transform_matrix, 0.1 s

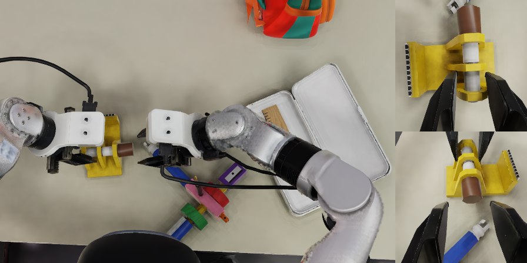R 275 53 59, -9 85 -52, 99 10 0, 37. L 269 138 50, 0 -50 -86, -100 -6 4, 24. Camera 60 -42 913, 28 2 -96, 6 -100 0
right matrix: -0.058 0.995 -0.085 0.275 0.519 0.103 0.848 0.053 0.853 0.005 -0.522 0.059; gripper: 0.037
left matrix: 0.072 -0.997 0.001 0.269 -0.861 -0.062 -0.505 0.138 0.503 0.036 -0.863 0.050; gripper: 0.024

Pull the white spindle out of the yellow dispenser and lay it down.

right matrix: -0.028 0.986 -0.164 0.280 0.533 0.154 0.832 0.069 0.846 -0.064 -0.530 0.049; gripper: 0.038
left matrix: 0.079 -0.997 0.008 0.270 -0.863 -0.072 -0.499 0.139 0.498 0.033 -0.866 0.050; gripper: 0.000
